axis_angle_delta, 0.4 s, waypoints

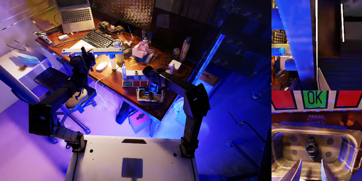R 332 -108 54, 18 2 -98, 1 -100 -2, 35. L 460 249 285, 99 -10 -1, 1 1 100, 17. Camera -177 -36 839, 56 3 -83, 5 -100 -1

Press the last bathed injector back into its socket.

right position: 1.5 0.2 1.1; rotation: 0.39 -0.91 -0.12 3.4; gripper: 3.4
left position: 0.0 0.0 0.0; gripper: 0.0
